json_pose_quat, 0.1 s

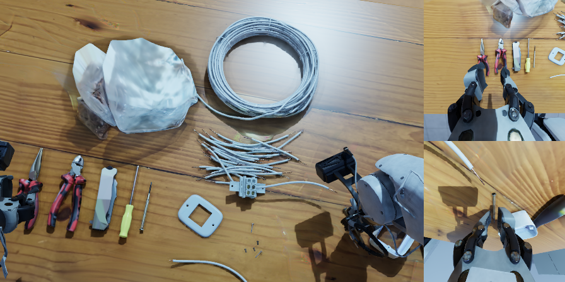R 422 -232 30, 0 0 -100, 57 -82 0, 14. L 345 378 171, 58 1 -81, 1 -100 -1, 31. Camera 188 19 1029, 33 6 -94, 16 -99 0
{"right": {"position": [0.422, -0.232, 0.030], "rotation": [0.002, 0.954, 0.299, 0.000], "gripper": 0.014}, "left": {"position": [0.345, 0.378, 0.171], "rotation": [0.004, -0.952, -0.002, -0.306], "gripper": 0.031}}

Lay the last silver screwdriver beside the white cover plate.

{"right": {"position": [0.422, -0.231, 0.021], "rotation": [0.003, 0.954, 0.300, 0.001], "gripper": 0.013}}
